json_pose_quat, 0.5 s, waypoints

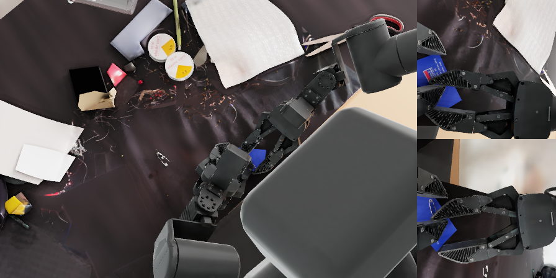R 190 -58 16, -15 83 -54, 99 17 0, 34. L 218 -43 16, 26 -62 -74, -93 -36 -4, 47. Camera 138 91 1028, 14 -11 -98, -60 -80 0
{"right": {"position": [0.190, -0.058, 0.016], "rotation": [0.366, -0.566, -0.672, -0.306], "gripper": 0.034}, "left": {"position": [0.218, -0.043, 0.016], "rotation": [0.191, 0.764, -0.534, 0.307], "gripper": 0.047}}

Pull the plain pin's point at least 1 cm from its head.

{"right": {"position": [0.194, -0.063, 0.014], "rotation": [0.321, -0.651, -0.596, -0.344], "gripper": 0.032}, "left": {"position": [0.215, -0.038, 0.009], "rotation": [0.191, 0.767, -0.537, 0.293], "gripper": 0.045}}
